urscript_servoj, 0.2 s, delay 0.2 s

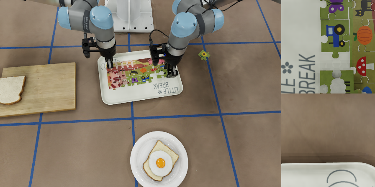R joints 20 -58 98 -88 103 160, 332 -104 17, 0 0 -100, -99 -10 0, 0. L joints -30 -120 -98 -94 -110 14, 397 164 45, 0 0 -100, -99 -11 0, 45. Camera 852 -40 828, -41 8 -91, 8 100 5
servoj([0.3553, -1.0074, 1.7109, -1.5310, 1.7910, 2.7907]) # right
rq_move(255) # right
servoj([-0.5210, -2.0949, -1.7149, -1.6325, -1.9227, 0.2398]) # left
rq_move(125) # left

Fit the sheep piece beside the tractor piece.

servoj([-0.4985, -2.1476, -1.6234, -1.6781, -1.9076, 0.2142]) # left
rq_move(154) # left
